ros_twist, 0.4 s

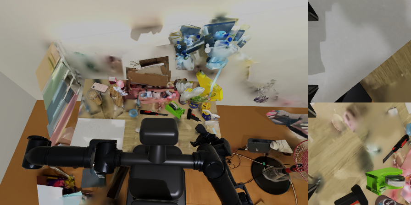R 245 -268 115, 37 44 -82, 76 -65 0, 107. L 101 384 58, 27 -22 -94, -58 -82 3, 106. Camera -130 -4 1318, 48 3 -88, 4 -100 -2

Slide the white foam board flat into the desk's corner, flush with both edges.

right_twist: {linear: {x: 0.000, y: 0.000, z: 0.000}, angular: {x: 0.00, y: 0.00, z: 0.00}}
right_gripper: {position: 0.107}
left_twist: {linear: {x: -0.127, y: 0.140, z: -0.007}, angular: {x: 0.09, y: 0.10, z: 0.97}}
left_gripper: {position: 0.107}
